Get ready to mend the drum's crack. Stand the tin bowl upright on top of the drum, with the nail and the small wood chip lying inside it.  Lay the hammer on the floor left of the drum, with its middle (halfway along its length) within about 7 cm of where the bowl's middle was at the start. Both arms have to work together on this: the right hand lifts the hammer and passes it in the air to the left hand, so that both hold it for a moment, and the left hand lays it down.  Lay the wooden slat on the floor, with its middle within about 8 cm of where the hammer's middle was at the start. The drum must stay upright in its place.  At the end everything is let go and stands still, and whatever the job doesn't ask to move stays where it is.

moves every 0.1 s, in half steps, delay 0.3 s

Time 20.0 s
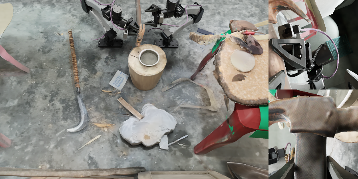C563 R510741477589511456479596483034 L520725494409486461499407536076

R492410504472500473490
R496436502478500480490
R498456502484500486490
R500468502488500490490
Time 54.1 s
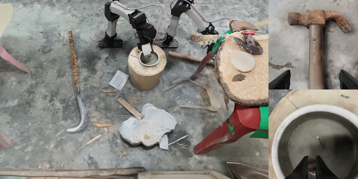C563 R525754439532589468407524473009 L652797472546588487469503405062

R520482486486492492492
R520488486486494492492
R520488486486494492492
R520488486486494492492
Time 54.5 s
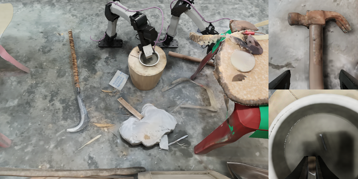C563 R526757439531590469407521470009 L652797472546588487469503405062

R518488486488494492492
R520488486488494492492
R520488486488494492492
R520486486488494492492
R520486486488494492492
R520486486488494492492
R518486486488494492492
R520486486488494492492
R518486486488494492492
R520486486488494492492
R518486486488494492492
R518486486488494492515
R520488486488494492515
R518486486488494492513
R512486486488496494500
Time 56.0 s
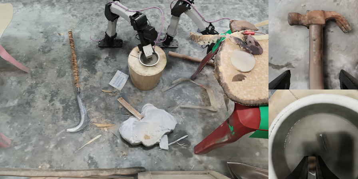C563 R526757439531590469407521469010 L652797472546588487469503405062

R510486486490496494500
R510486488490498494500
R510464486490498494500
R510440488490498494500
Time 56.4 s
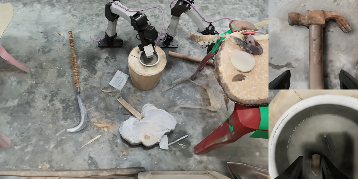C563 R527757439532589468408522467023 L652797472546588487469503405062

R506416484490498494500
R498392488488498492500
R470388477486494492500
R447398469486492494500
R413432440486486498500
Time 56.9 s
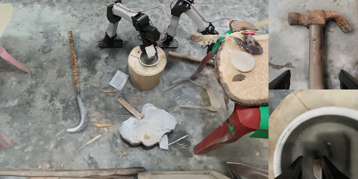C563 R529754437531590469408521467023 L652797472546588487469503405062

R397456422486482500500
R392482412486474500507
R400488404480470498507
R410500406476464498509
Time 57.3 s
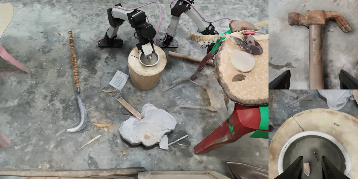C563 R521744428532588465408520465023 L652797472546588487469503405062

R422510403472460495506
R432528401470460495508
R440540399468460495505
R454558407466458497508
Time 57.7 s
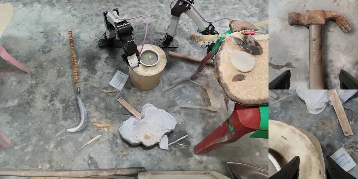C563 R500751412530590467410516460034 L652797472546588487469503405062

R468568411462458497506
R483580420462460499508
R493582420460464499505
R508580416460468497508
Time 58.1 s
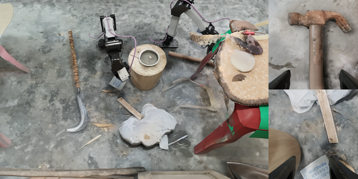C563 R486768401532590472416514448043 L652797472546588487469503405062

R516578414460472497506
R528560412462478495507
R536546417464484493500
R541518421466488491500
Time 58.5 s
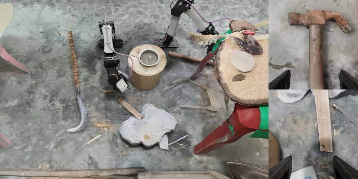C563 R482792395534591474424510435053 L652797472546588487469503405062

R543500429470492491500
R539474445474494492500
R531456455476494492500
R523438458476496492500
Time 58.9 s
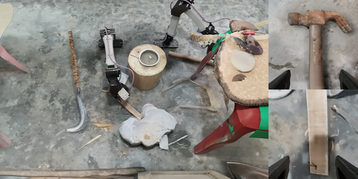C563 R484809388534590472428506431058 L652797472546588487469503405062

R517434458476498492500
R517434460476498492500
R517434462478498492500
R515440468480498492500
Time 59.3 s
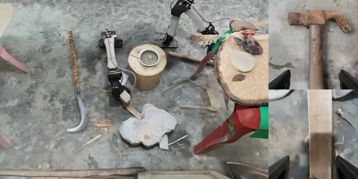C563 R486813386535589471429505430058 L652797472546588487469503405062

R512452478486498494500
R510466492492498496500
R506474498494498498500
R504478500
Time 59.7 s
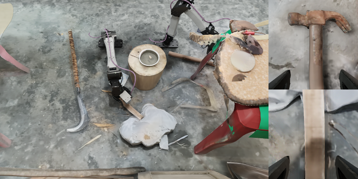C563 R487809382537586465429502429058 L652797472546588487469503405062

R502480500
R500490502
hold
R498508504
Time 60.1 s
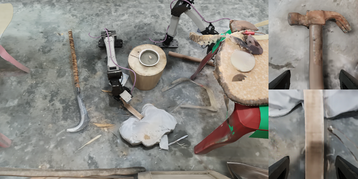C563 R488807381538585463430501429058 L652797472546588487469503405062

R498510504
R500510504
R498510504
R498510504
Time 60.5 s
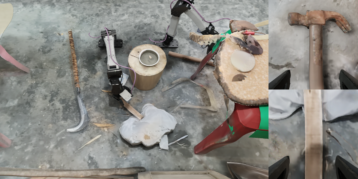C563 R488805381538584462430500429058 L652797472546588487469503405062

R498510504
R498510504
R498508504
R498506502
R500506502
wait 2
R508528486
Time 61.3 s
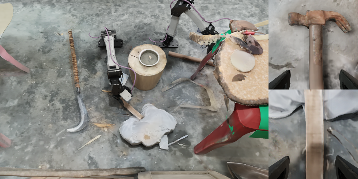C563 R488805381538584463430500429058 L652797472546588487469503405062

R519552470
R527572460502498500500
R531584455
R525574462
R521554466
R515534468
R513526470496504500500
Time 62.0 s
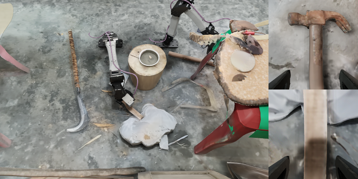C563 R492814378539585465432501427058 L652797472546588487469503405062

R506522478
R502520484
R500518486
R498518486
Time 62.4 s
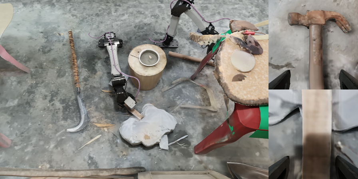C563 R495819375539585465433500426058 L652797472546588487469503405062

R498518486500506500460
R498520488500506500460
R498518492502504500460
R498516494502504500465
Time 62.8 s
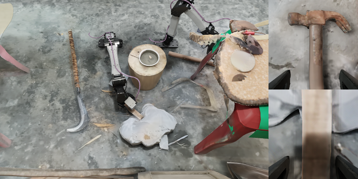C563 R495819374539585464432500426050 L652797472546588487469503405062

R500516496502502500465
R498514498500502500465
R498514500
R500514500
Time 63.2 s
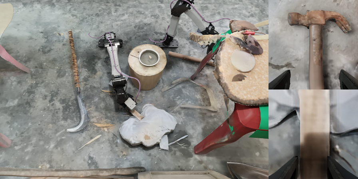C563 R495819373539585463431500427036 L652797472546588487469503405062

R500512500
R498512500
R498512500
R500512500
R500512502
R498512504
R498512504
R498512504
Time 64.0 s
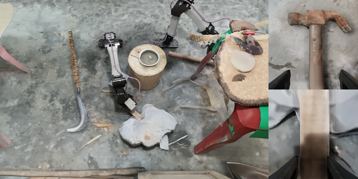C563 R495819373539584463431500428036 L652797472546588487469503405062

R498512504
R498512504
R498512504
R492482512
R484452520
R469412539502504500490
R455374561504510500490
R438354595504526498490
R424338613502542496490
R420350625496558494490
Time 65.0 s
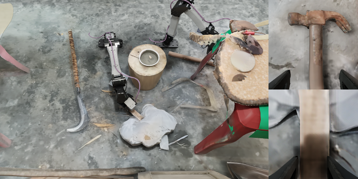C563 R494818376538585463430501429036 L652797472546588487469503405062

R422366621488568492490
R422398623486574490490
R422420621486580490490
R424436619486582490490
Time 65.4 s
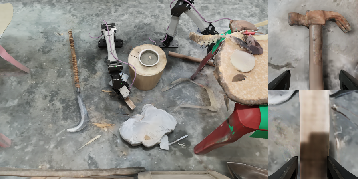C563 R484806394530587461417504444036 L652797472546588487469503405062

R426442619484584490490
R428454621484584492490
R430468625484584492490
R428490625490582494490
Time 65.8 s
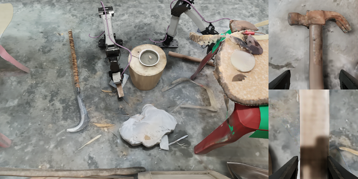C563 R473803417515587453402506479036 L652797472546588487469503405062

R424510625494582496490
R432534605504572498490
R442556593512562502490
R459560559518542504490
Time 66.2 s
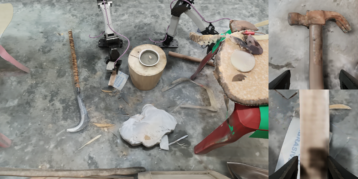C563 R463805440496585448403508521036 L652797472546588487469503405062

R473560538520526504490
R482544516516514504490
R488528504510508502490
R492512498504504502490
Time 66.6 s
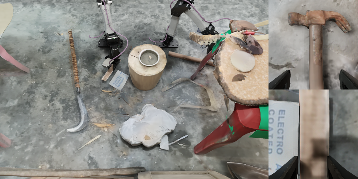C563 R458816451484590458410504543036 L652797472546588487469503405062

R492504498504502502490
R492494498
R492494498
R492494498
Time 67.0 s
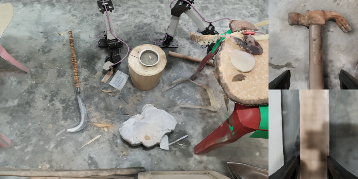C563 R457823453482592467411499546036 L652797472546588487469503405062

R492494498
R492494498
R492494498
R492494498
R492494498
R492492498
R492492498
R492494498
R492494498
R492494498
R492494498500502500524
R492494498500502500524
R492494498500502500522
R494492510
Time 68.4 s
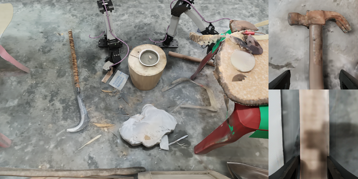C563 R457823453481593467411499546036 L652797472546588487469503405062

R494492514
R494492514
R494468512
R496442512
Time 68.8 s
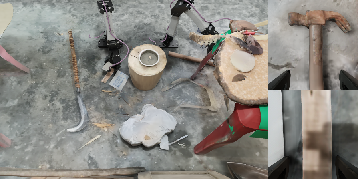C563 R457824451481592465412500547059 L652797472546588487469503405062

R500406504
R502380496
R500382500
R498396510
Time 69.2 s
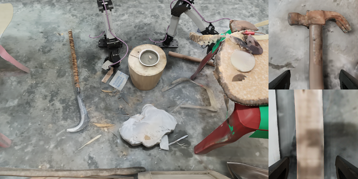C563 R456820453481593468412499548059 L652797472546588487469503405062

R496420518508498504500
R496432520508498504500
R496452516
R498468512
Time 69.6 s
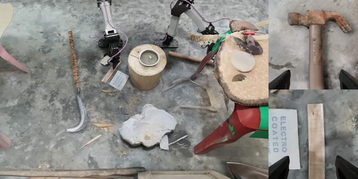C563 R457803450482592465412501548059 L652797472546588487469503405062

R500478508
R500480502
R502480496494498500500
R502478494492498500500
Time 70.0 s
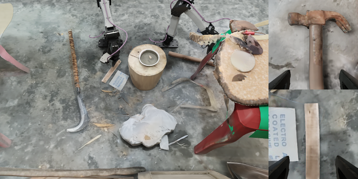C563 R456798452481593469412498548059 L652797472546588487469503405062

R502480492492498500500
R502484492
R500494496
hold
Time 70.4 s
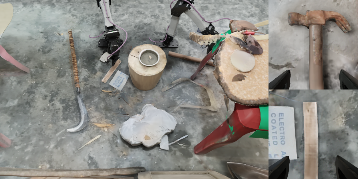C563 R456797453481593469412498548059 L652797472546588487469503405062

hold
hold
hold
hold
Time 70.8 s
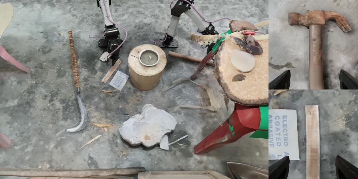C563 R456795452481593467412499548059 L652797472546588487469503405062

hold
hold
hold
hold
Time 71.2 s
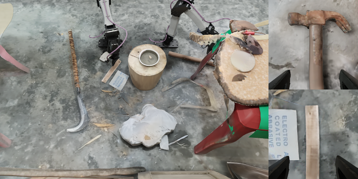C563 R456795452481592467412499548059 L652797472546588487469503405062

hold
hold
hold
hold
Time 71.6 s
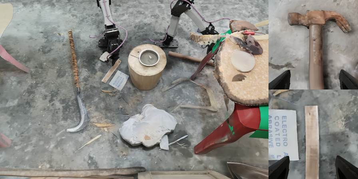C563 R456795452481592467412499548059 L652797472546588487469503405062

done
